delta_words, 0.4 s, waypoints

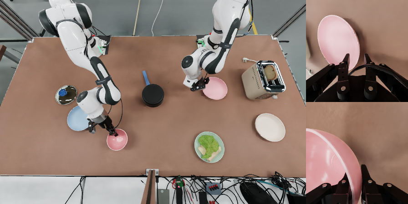R -267 877 83, 28 85 -45, -44 53 73, 14. L 359 870 437, 52 86 1, -85 52 -3, 37. Camera 940, -1 94 33, 100 1 0

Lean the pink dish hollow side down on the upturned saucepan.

R right 15 up 55 away 40 tipaway 6 cw 4 tipright 5 close 14 L right 19 down 32 tipright 1 open 1
